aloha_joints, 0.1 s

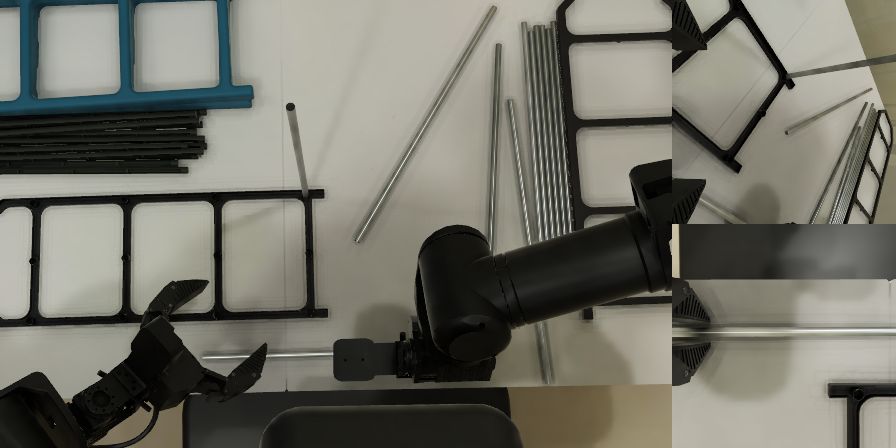R joints -65 -31 113 -121 -85 67 -33, 171 -98 13, 0 0 -100, 100 1 0, 19. L joints 41 67 -21 -125 27 4 4, 228 146 67, 52 -56 -64, -74 -67 -1, 108. Camera 158 21 1156, 17 0 -99, -2 -100 0
[0.717, 1.161, -0.373, -2.180, 0.473, 0.071, 0.070, 1.00, -1.135, -0.542, 1.971, -2.115, -1.488, 1.171, -0.581, 0.18]

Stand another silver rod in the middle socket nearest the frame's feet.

[0.717, 1.161, -0.373, -2.180, 0.473, 0.071, 0.070, 1.00, -1.133, -0.542, 1.976, -2.110, -1.474, 1.167, -0.572, 0.00]
